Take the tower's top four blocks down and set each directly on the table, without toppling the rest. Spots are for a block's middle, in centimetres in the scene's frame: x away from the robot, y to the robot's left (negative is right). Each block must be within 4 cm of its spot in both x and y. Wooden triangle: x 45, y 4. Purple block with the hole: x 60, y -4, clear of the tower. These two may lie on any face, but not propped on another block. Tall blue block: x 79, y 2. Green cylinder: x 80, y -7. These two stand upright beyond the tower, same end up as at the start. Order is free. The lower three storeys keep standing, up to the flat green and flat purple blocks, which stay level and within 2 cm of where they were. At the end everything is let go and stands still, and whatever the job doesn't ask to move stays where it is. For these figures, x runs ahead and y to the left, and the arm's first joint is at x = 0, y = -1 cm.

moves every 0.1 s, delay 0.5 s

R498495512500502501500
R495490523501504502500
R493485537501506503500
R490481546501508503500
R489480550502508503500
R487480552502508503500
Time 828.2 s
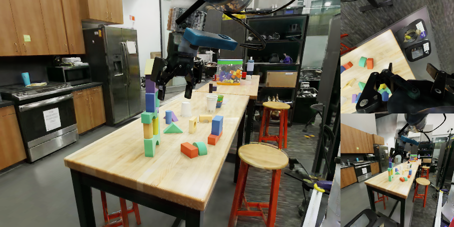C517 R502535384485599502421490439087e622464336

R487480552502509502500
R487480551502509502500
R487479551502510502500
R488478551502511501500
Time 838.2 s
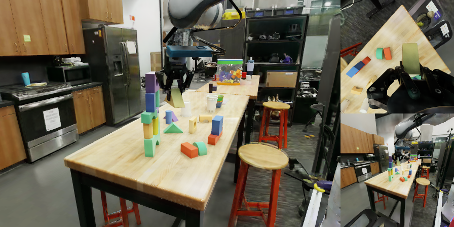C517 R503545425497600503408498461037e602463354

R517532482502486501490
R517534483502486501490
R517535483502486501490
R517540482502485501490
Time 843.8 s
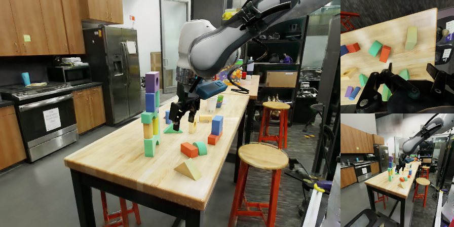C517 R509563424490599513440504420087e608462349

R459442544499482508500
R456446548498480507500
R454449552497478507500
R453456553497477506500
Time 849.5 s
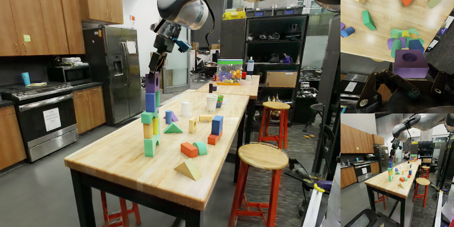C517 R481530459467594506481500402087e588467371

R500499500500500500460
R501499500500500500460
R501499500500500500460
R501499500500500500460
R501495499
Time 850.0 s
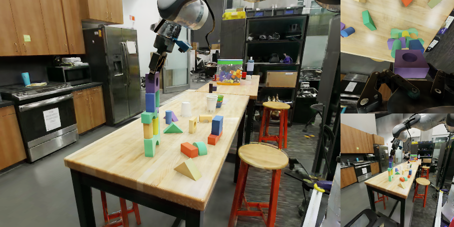C517 R481530459467594506481500402080e588467371

R501492499
R507483496
R512475493
R525480486
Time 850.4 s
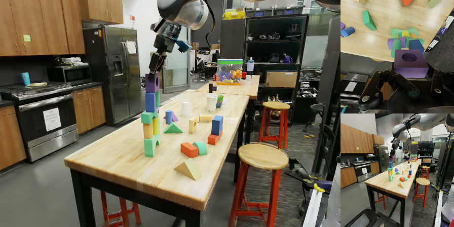C517 R481530459466594506481500402075e589467371

R536487480
R540497477
R542514475
R541526475
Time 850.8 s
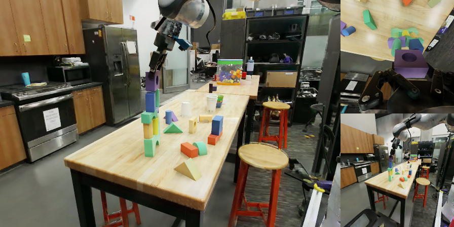C517 R482527459466594507481501402075e590467369

R535530479
R524538486
R516544491
R509550495
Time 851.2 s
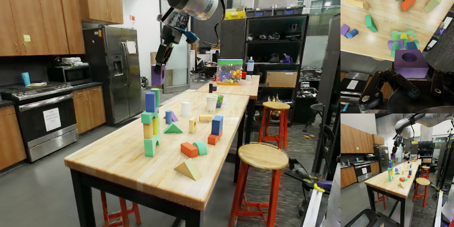C517 R490523455466594507481500402075e596465364

R506541498
R503540500
R499541502500501501490
R496547503
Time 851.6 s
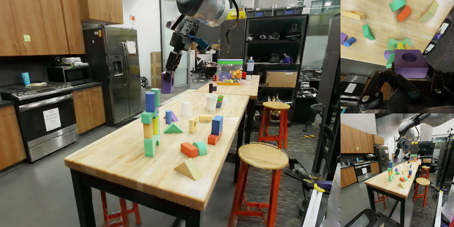C517 R497531450467594506482500402075e601463360

R496540504
R495542504
R493543503
R493548503501501500490
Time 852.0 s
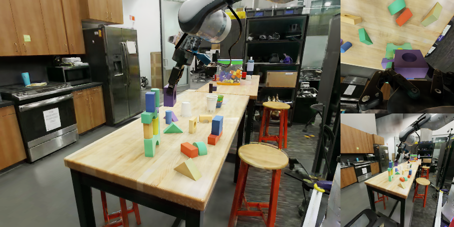C517 R499544449467594506481500402075e601463360

R493540502
R493542501
R493543501
R494547500
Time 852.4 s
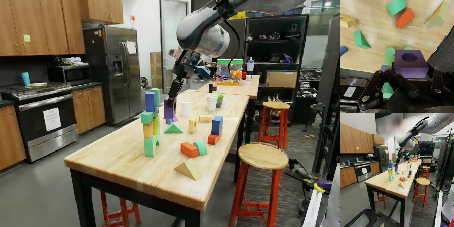C517 R499555450467594506481499402075e599464362

R495537500
R496538500
R496536500
R496536499
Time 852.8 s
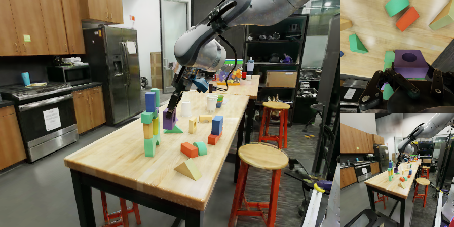C517 R498568450467594506479499402075e594465366

R496533499
R496529499
R496524499
R496520499
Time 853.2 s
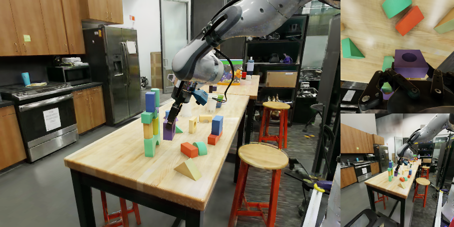C517 R498578450467594506479499402075e590467369

R497517499
R497515500
R497514500
R497514500
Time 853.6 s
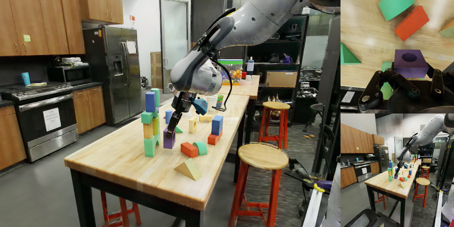C517 R498587450467594506479499402075e587468372

R497514500
R497512500
R498509500
R498506500
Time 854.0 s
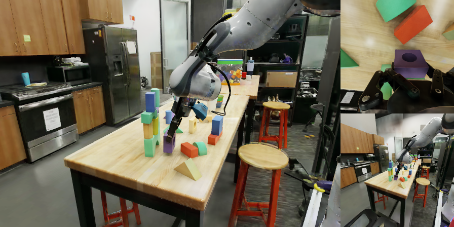C517 R498592450467594506479499402075e585469374

R498504500
R498504500
R498504500
R498504500
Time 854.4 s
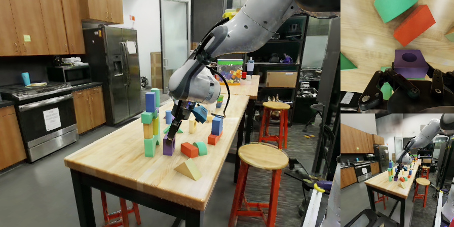C517 R498595450467594506479499402075e584470375

R499503500
hold
hold
hold
R500501500500500500514
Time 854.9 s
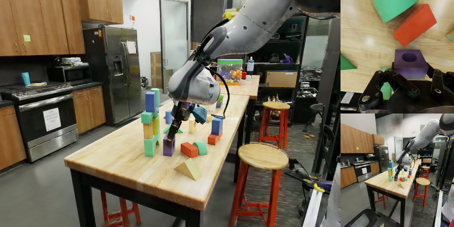C517 R497595450467594507480500402075e583470376

R500500500500500500512
R500500500500500500512
R500500500500500500506
R505489498
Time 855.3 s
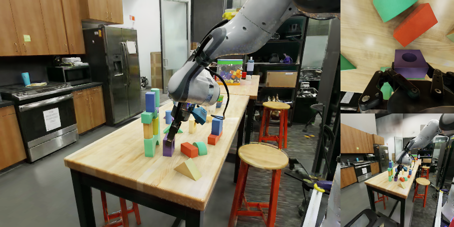C517 R497595450467594507480500402075e583471376

R510478496
R517459493
R525442490500499499500
R527433487500492496500
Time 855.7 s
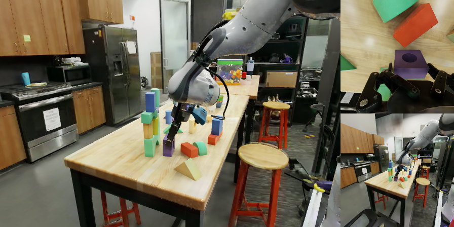C517 R497596450467594507480500402087e583471376

R528430486501486494500
R524437486502481492500
R520446488503478490500
R515454492504477490500
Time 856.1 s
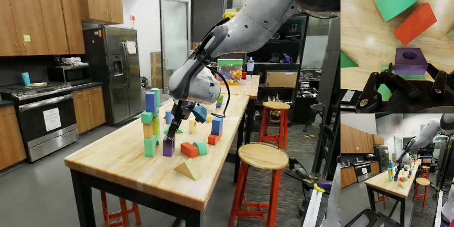C517 R497592450466594508480501402087e585469374

R512458495505476490500
R510459498506476490500
R509459499506475490500
R505458500506475490500
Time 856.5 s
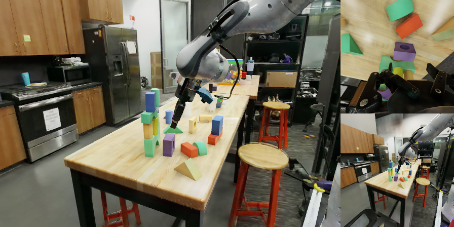C517 R502572446468595504497504400087e595465365

R502457502506475490500
R498457506506475490500
R494458509506475490500
R488460515505476490500
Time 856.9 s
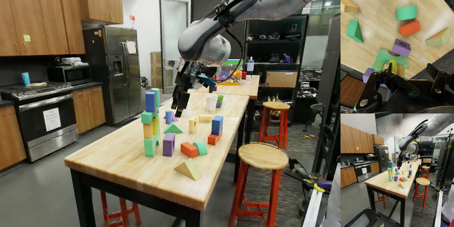C517 R503561445474596503522509403087e599463361

R482462520505476489500
R475465527505476488500
R470467532505476487500
R469470534505479487500
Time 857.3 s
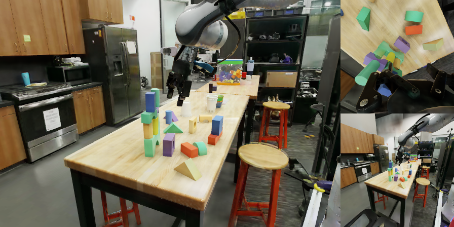C517 R501549445479598503547513412087e599464361

R470472534505481488500
R481481527503488490500
R491487520502494492500
R500492515502498494500
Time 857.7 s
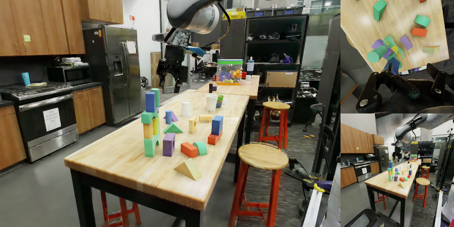C517 R495538448484599503568513428087e594465365

R505494511502500494500
R507494508502501495500
R508494507502501495500
R506495505501501496500
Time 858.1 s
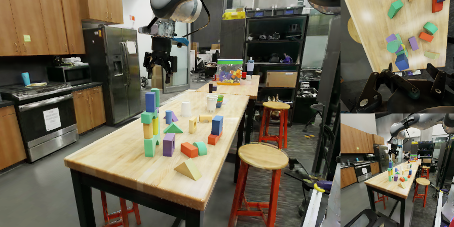C517 R487533453489599503579511440087e585469372

R504497503501501497500
R502500502
hold
hold
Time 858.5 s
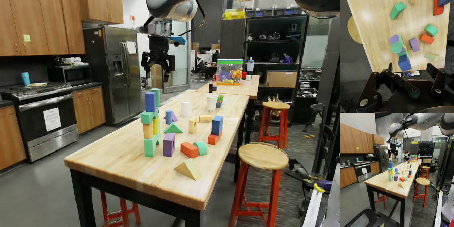C517 R486532456492600504581509442087e582470374

hold
hold
hold
hold
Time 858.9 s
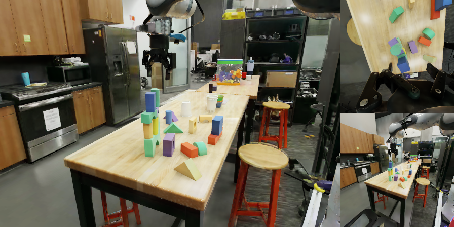C517 R487531457495600505581507442087e582471375

hold
R496505512499501500494
R491511525498501499494
R491511524
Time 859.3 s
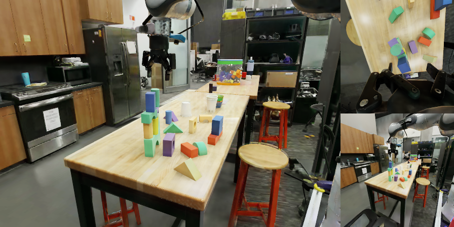C517 R487531457495600505581507441087e581471375

R488521526497500498493
R488525523497499498493
R489526522497498498495
R492521518497498498500
R495518513497498499490
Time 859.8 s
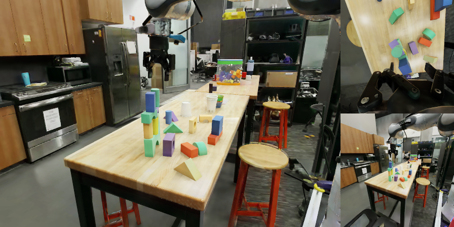C517 R487533460496600505580506440081e579473377

R497515509498498499491
R499513506498497500493
R500511504498497500500
R500510503499497500500
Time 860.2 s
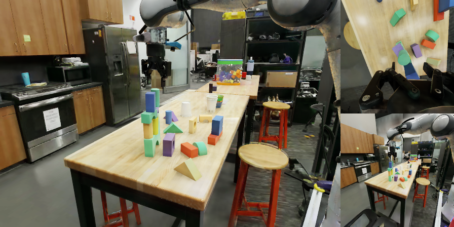C517 R484540465499600503579503439074e574477383

R500510503499497501500
R500510503499497501500
R500511503499497501500
R500509503499497501500
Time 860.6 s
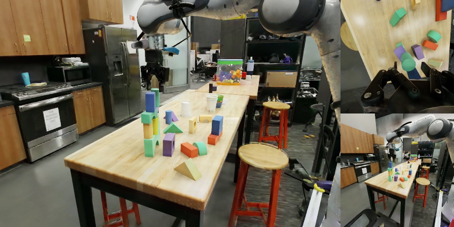C517 R483545467500600501579500439064e571480385

R500507503499497501500
R500505503500497502500
R500503503500497502500
R500502503500497502500
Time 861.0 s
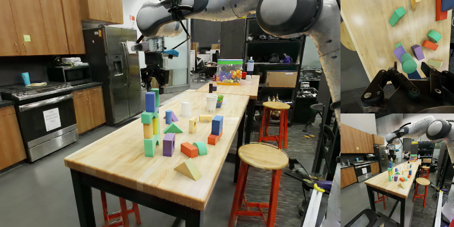C517 R483547467501600500579499439064e571481386

R500502503500497502500
R500502503500498502500
R499502502
R499503499
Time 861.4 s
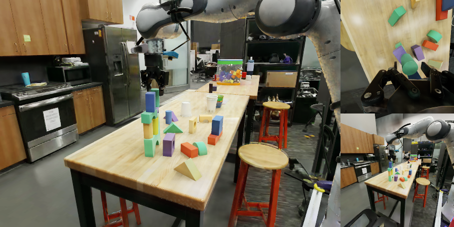C517 R483548467502600500579498439064e571481386

R498502497
R499501497
R499500497
hold
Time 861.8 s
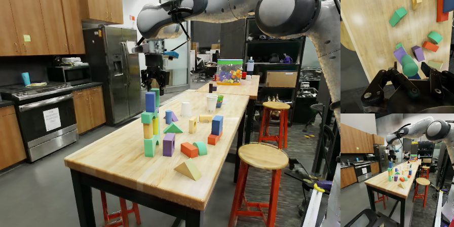C517 R483548468501600500580499440064e571481386

hold
hold
hold
hold
